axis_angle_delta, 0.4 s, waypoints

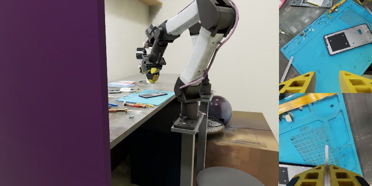R 313 -206 66, 0 0 -100, -34 -94 -1, 4. L 241 32 155, 50 -50 -70, -70 -71 1, 28. Camera -134 961 250, 41 -89 -20, -91 -42 -1

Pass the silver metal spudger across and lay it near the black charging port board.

right position: 1.1 9.4 1.9; rotation: 0.01 0.05 -1.00 17.4; gripper: 0.0
left position: 0.0 0.0 0.0; gripper: 2.9
